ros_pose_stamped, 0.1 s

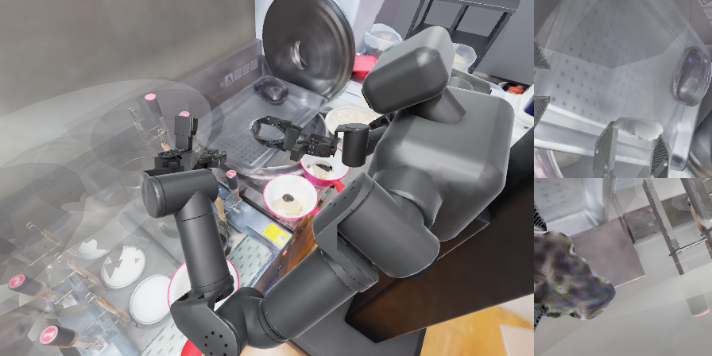R 471 -78 395, 97 22 -4, 12 -35 93, 56. L 472 114 414, 24 -81 -53, -94 -33 8, 22. Camera 35 453 951, 38 -51 -77, -80 -60 0
right_pose: {position: {x: 0.4710, y: -0.0776, z: 0.3954}, orientation: {x: 0.549, y: 0.468, z: 0.613, w: 0.322}}
right_gripper: {position: 0.0565}
left_pose: {position: {x: 0.4721, y: 0.1140, z: 0.4142}, orientation: {x: 0.726, y: -0.488, z: 0.374, w: 0.308}}
left_gripper: {position: 0.0224}

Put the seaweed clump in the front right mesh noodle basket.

right_pose: {position: {x: 0.4713, y: -0.0779, z: 0.3950}, orientation: {x: 0.550, y: 0.468, z: 0.612, w: 0.323}}
right_gripper: {position: 0.0549}
left_pose: {position: {x: 0.4580, y: 0.0530, z: 0.4373}, orientation: {x: 0.677, y: -0.501, z: 0.414, w: 0.345}}
left_gripper: {position: 0.0219}
